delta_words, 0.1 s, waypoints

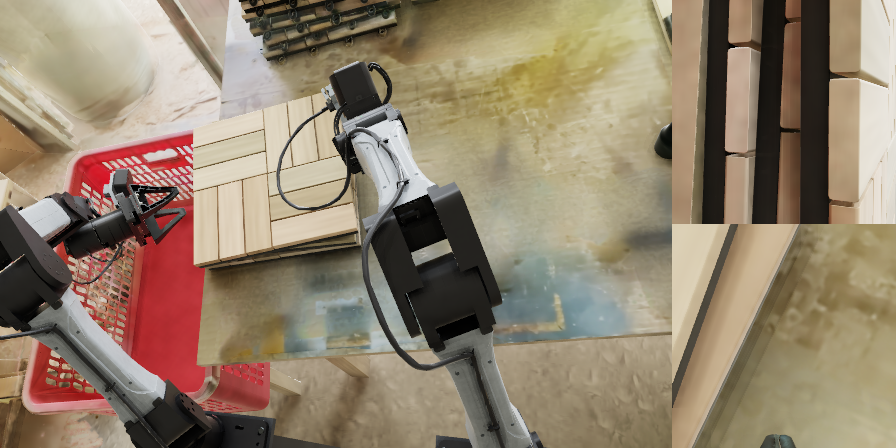R -157 775 517, -24 84 49, 90 -1 44, 0. L -530 798 465, 81 33 49, 34 -94 5, 75. Camera 857, -24 88 42, 96 26 0

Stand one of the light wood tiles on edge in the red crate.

R left 9 down 7 away 6 ccw 1 tipleft 1 L right 8 up 3 away 2 tipright 3 close 1
